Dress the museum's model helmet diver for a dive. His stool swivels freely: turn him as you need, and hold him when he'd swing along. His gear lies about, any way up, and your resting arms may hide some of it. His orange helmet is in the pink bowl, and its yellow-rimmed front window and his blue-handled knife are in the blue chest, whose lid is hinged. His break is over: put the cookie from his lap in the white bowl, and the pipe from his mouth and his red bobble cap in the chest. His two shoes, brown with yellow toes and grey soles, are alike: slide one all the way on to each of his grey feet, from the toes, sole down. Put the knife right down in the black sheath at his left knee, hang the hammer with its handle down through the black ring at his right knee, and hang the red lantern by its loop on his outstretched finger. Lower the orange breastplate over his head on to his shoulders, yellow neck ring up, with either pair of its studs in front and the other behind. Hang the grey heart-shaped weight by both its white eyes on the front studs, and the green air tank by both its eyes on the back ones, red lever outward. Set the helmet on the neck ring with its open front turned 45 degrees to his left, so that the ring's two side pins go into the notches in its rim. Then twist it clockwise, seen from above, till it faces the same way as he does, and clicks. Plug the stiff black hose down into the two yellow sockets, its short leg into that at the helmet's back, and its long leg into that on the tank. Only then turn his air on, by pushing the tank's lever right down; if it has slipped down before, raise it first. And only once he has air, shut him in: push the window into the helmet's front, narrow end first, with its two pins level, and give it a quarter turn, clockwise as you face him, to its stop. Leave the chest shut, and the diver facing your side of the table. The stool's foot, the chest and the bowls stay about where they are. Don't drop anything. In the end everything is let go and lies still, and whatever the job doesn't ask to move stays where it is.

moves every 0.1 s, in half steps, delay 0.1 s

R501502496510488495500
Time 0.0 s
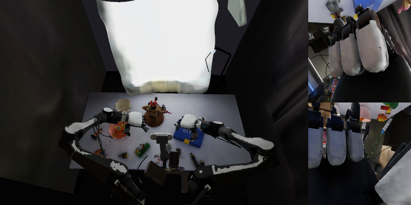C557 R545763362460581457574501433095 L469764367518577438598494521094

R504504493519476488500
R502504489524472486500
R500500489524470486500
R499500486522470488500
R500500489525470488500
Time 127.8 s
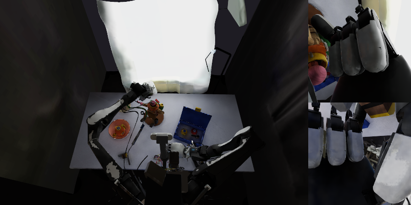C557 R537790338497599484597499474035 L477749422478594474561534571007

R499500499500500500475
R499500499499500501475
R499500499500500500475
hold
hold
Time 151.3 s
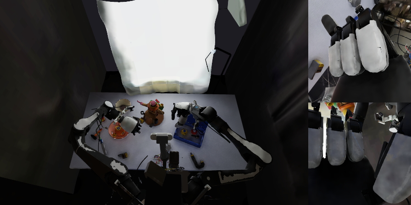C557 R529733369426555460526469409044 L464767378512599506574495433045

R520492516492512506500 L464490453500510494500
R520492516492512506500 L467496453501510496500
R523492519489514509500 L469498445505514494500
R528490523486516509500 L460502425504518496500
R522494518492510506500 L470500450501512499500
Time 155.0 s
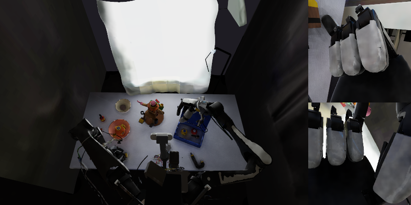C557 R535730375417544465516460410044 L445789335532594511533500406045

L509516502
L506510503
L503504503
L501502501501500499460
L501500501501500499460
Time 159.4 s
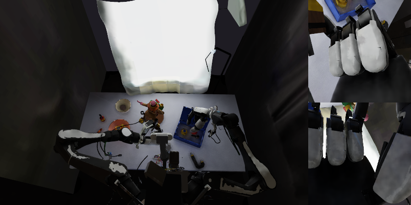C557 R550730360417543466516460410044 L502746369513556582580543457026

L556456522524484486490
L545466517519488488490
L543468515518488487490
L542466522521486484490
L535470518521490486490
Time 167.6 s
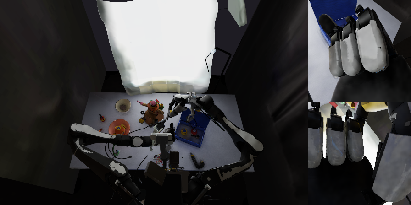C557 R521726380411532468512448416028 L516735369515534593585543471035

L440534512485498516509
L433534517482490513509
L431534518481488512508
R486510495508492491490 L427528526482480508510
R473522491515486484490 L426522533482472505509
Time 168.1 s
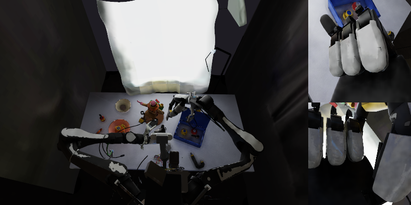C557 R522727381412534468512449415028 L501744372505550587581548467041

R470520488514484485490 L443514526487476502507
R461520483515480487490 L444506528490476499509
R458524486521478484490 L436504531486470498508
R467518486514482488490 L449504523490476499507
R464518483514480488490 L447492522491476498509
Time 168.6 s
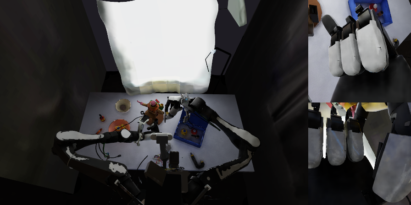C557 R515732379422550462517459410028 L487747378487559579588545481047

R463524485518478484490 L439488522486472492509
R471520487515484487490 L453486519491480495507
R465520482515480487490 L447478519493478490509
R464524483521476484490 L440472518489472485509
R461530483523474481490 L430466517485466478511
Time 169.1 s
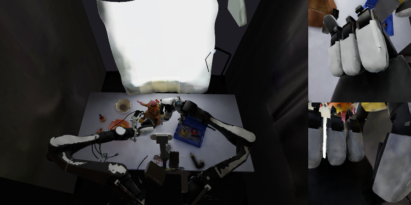C557 R510737378433563460524468408028 L477744381479568570593537492053

R455530478523472481490 L429462518486466476509
R455532478522472479490 L433466517488468475509
R455532478522470479490 L434468518489468476507
R454534476522470479490 L437476518486468476506
R454534474522472479490 L440478521491468478505
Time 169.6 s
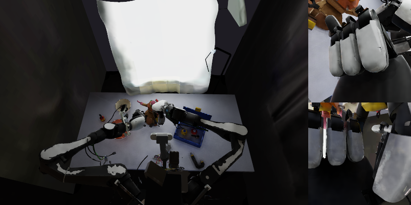C557 R501744375453580463539481410028 L463737385477580555597518514059

R451536471522472479490 L440484521491468478505
R449536467523470481490 L440490518486466476505
R448536465523470481490 L440492518488466478505
R448536465523470481490 L441490519491468481500
R449538467525472482490 L462496511494480486500
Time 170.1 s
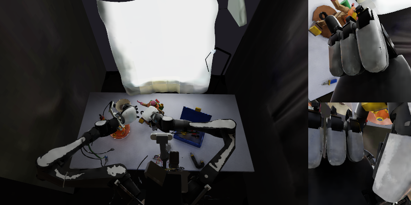C557 R491752371478594475557492418028 L449735389481590539591501541060

R451538468523472484490 L480496506498492496500
R459540473523472484490
R464542480525472482490
R474544490525474482490
R480548495523476481490
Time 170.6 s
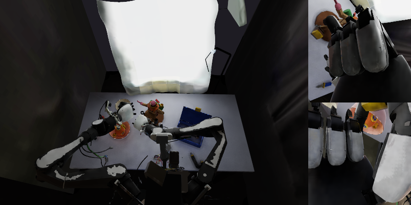C557 R483761367496600495574500432028 L446734390482591537589500545060

R489546500522480482490
R493540502519484485490
R496532502515486487490
R497518500507492493490
R500514503504496496490
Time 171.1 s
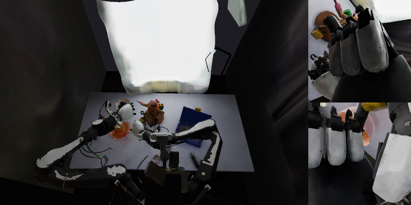C557 R482769369508599510581499441028 L446734390482591537589500545060

R502512507506496497490
R503512511506496497490
R506514508503496497490
R506512508503496497490
R505510510504496496490
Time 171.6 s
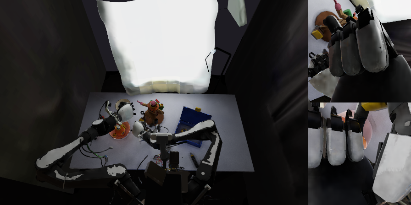C557 R482772370510599513583499444028 L446734390481591537589500545060

R505508507
R502504504
hold
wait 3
R499494499
R496490496500502497490
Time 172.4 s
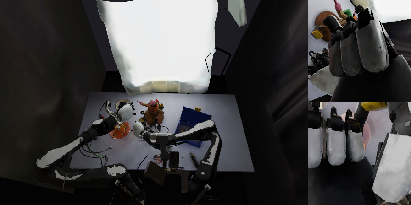C557 R483773372511598515584499445028 L446734390481591537589500545060

R496490496
R497496500
R500502506
R505504507
R506506508
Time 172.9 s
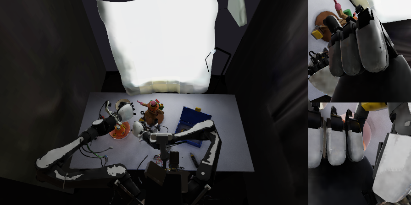C557 R483772372513598515583498445028 L446734390481591537589500545060

R509506511
R509506511
R510506512
R509506514
R509504511
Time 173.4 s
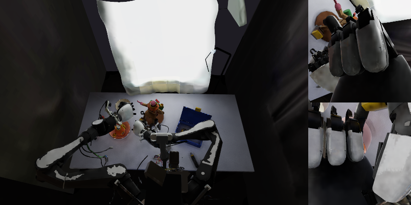C557 R484773374512598515583498445028 L446734390481591537589500545060

R510504512
R510504512
R510504512
R510504512
R509506514
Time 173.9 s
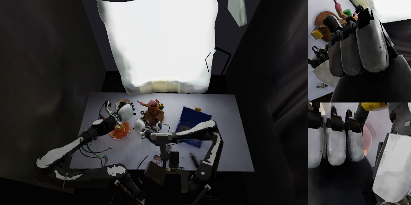C557 R486774376512598514583498445028 L446734390481591537589500545060

R508506512
R510506512
R510506512
R510506512
R510506512
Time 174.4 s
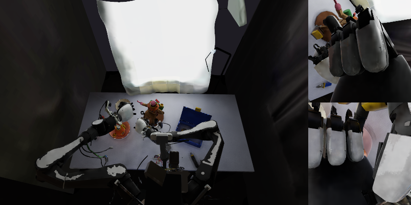C557 R487776378512598514583498445028 L446734390481591537589500545060

R509506514
R510506512
R510506512
R510508512
R509506514
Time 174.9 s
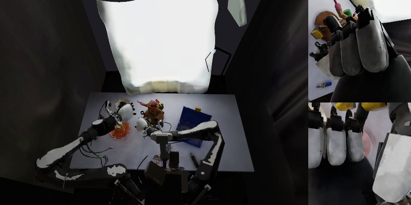C557 R488777380512598515583498445028 L446734390481591537589500545060

R509506514
R509508514
R509506511
R507504507
R504502504
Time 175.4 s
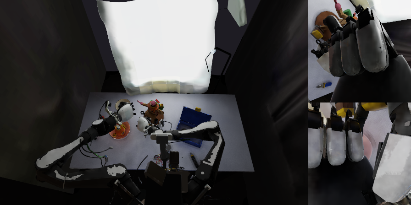C557 R489779382512598514583498445028 L446734390481591537589500545060

R504502504
R504500504
R506500505
R504500504
R504500504
R500500500
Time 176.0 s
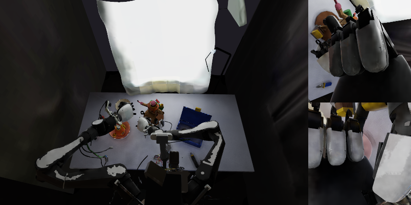C557 R489779382512598514584498445028 L446734390481591537589500545060

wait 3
R500500500500500500526
R500500500500500500526
R500500500500500500522
R497500497499498501513
R494500495499498501509
R497500497500498500507
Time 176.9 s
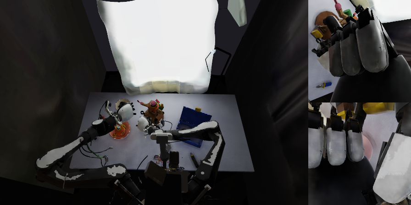C557 R490779383513598515583498444042 L446734390481591537589500545060

R497500497500498500506
R497500497499500501505
R497500497499500501505
R497486497500500500505
R497472494500500500505
R493446490499500501505
R491424492501500501505
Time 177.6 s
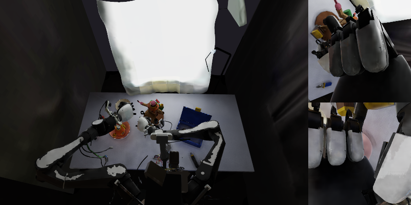C557 R489775382513598514584497445043 L446734390481591537589500545060

R493444496501500501505
R497476497500500503505
R503498497499502501505
R504502498499502501505
R501500499500500500505
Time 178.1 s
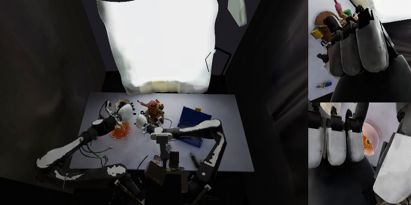C557 R488767381512598515584498445043 L446734390481591537589500545061

R501500499499500499505
R501500499500500500505
R500500500499500501505
R500500500500500500505
R501500501500502500505
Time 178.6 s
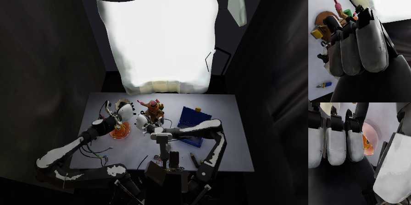C557 R489768381512598515584498445043 L446734390481591537589500545061

R499500501500500500505
R499500501500500500505
R514474494500508500505
R529450486501516501505
R538432483503518503505
R542430487503520500510
R546434488501524499510
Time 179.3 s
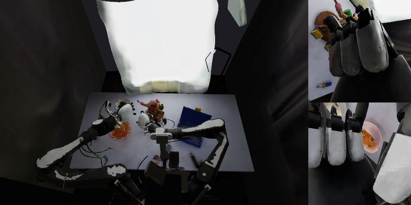C557 R494759379513598514578498437044 L446734390481591537589500545061

R544434491501524499508
R543432501500526500513 L512514514494492495500
R543432510499528499512 L525526529488482486500
R540438515499526499510 L532530533487482485500
R543442512499524501513 L541530530485484486496
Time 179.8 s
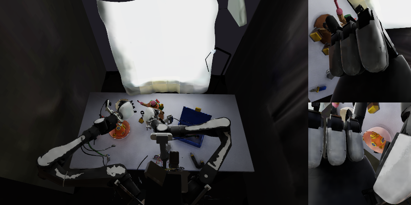C557 R504744378518598509563496422052 L446736393483593532585498553061

R550446508499526501512 L539530528484484488500
R558444508500526500510 L541530530482484487500
R560444506500526500511 L541528530482484487487
R560444506499526501509 L539524531481484488487
R561446505499526501508 L538520532483486489491
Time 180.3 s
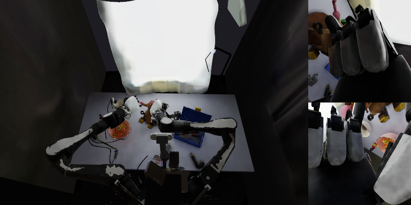C557 R516732379519598504546494411061 L453742400489598517576497565054

R560446506499526501506 L539518531480484487485
R560444506499526501505 L538516532480484487487
R558444505497526500505 L538512532480484487491
R538464506499518501505 L542512537477482487486
R516486504500508503505 L548510542473480486488
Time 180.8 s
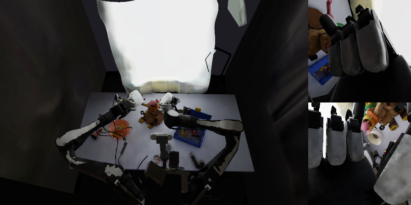C557 R530718380520598499526493404064 L460746408499600498563502577033

R503500500499500501505 L554510545468480484480
R500502500500500500505 L555508543468480484486
L555506543468478484488
L553506543468478484494
L551504542470478486500
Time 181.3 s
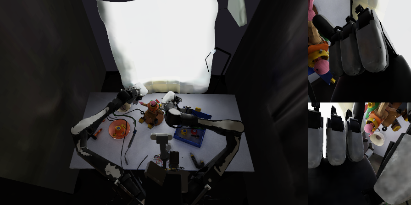C557 R530718380519598498526493404064 L469748417514596475550515586011

L550504540470478486500
L551508533471480487500
L551514528474480487500
L537540515484490491500
L521564506494498497500
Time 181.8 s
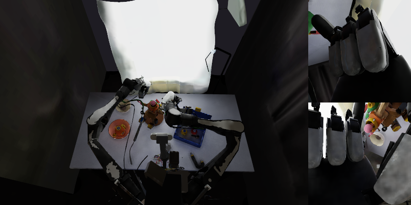C557 R531719380520598498526493404064 L478750426531586459536529589009

L501562490
L488542483
L479516473500490500500
L470506462500480500500
L461504453500478503500
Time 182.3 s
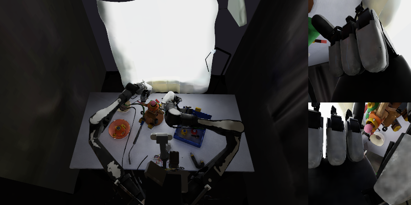C557 R531719380520598498526493404064 L479759422535584459532531590009

L460506446500476506500
L465506443500474506500
L469506442500476508500
L475506444500478508500
L481506447500480508500
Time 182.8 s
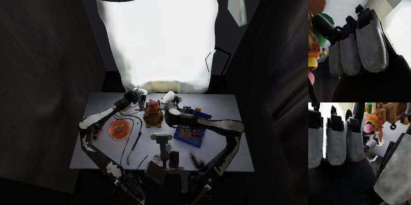C557 R531719380520598498526493404064 L476759411546583468510530595008

L485506451499482507500
L488506457498484509500
L490508466496486507500
L498506473499490504500
L502504477500492503500
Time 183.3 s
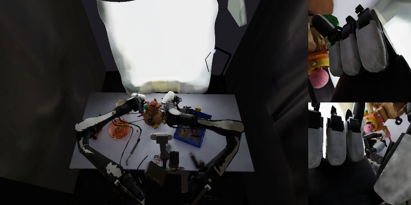C557 R531719380520598498526493404064 L475759402548584475495531595008

L502504477499492504500
L499504486497494503500
L498504493499494501500
L496492504
L492482512
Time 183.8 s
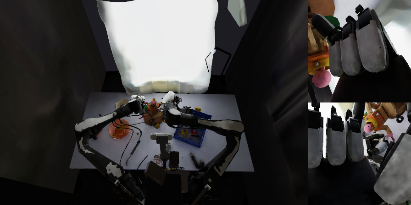C557 R531719380520598498526493404064 L475759399548585478489531594008

L496470510
L500468506
L501472501
L500478500
L499482499
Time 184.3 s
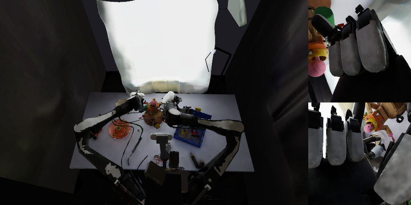C557 R531719380520598498526493404064 L474753401548585478489531595008

L499484499
L501486499
L501486499
L501486499
L501492499
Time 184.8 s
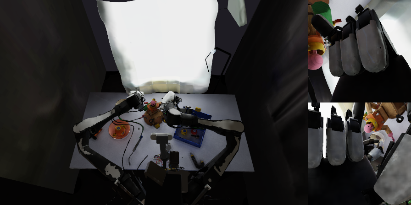C557 R531719380520598498526493404064 L474749401548585478488531594008

hold
hold
hold
L493500478505514494500
L487500458512526487500
L484498441516530482500
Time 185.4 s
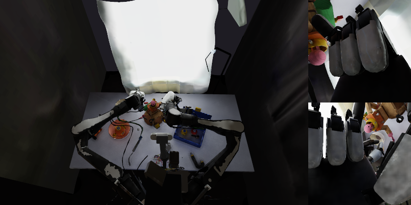C557 R531719380520598498526493404064 L475748399549584478496528596008

L480496433516530482500
L490494428516530485506
L498494425516532485506
L507500425514534488514
L513504427511534488512
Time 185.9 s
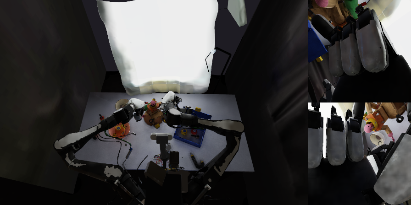C557 R531719380520598498526493404064 L476747381554580473529513595010

L519514433507536490520
L523522434504538493517
L530530441503540494522
L536534443501542496518
L545538449498542496523
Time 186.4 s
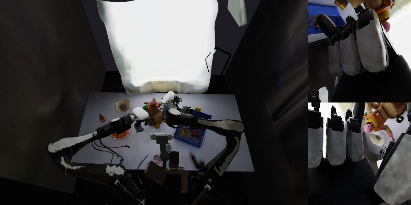C557 R531719380520598498526493404064 L481752367548578460557506582030

L553540454497540497519
L543528469497526497514
L546530474498526496519
L554536474498530496516
L546532477497524497513
